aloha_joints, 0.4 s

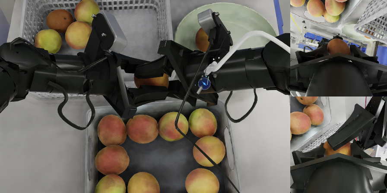R joints 20 99 -68 70 48 -8, 336 3 155, 20 83 -53, 11 52 85, 41. L joints -20 98 -65 -76 48 88, 337 4 154, 21 -85 -48, 90 36 -24, 52. Camera 3 1 726, 47 2 -88, 1 -100 -2
[-0.355, 1.715, -1.128, -1.323, 0.843, 1.542, 0.61, 0.352, 1.725, -1.187, 1.214, 0.838, -0.139, 0.49]

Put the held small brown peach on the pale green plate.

[-0.264, 1.650, -1.113, -1.250, 0.918, 1.497, 0.78, 0.283, 1.719, -1.236, 1.095, 0.881, -0.055, 0.44]
